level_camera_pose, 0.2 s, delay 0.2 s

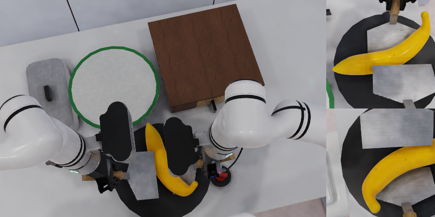R 90 862 178, -6 100 -2, -13 1 99, 18. L -101 832 145, 23 97 -3, 16 -6 -99, 18. Camera 1024, 0 94 33, 100 0 0
R523716294494600498487501599018 L475708286523597497516494401018

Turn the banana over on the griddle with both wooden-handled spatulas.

R529714297494600499488501599000 L471705286524597497516493401000
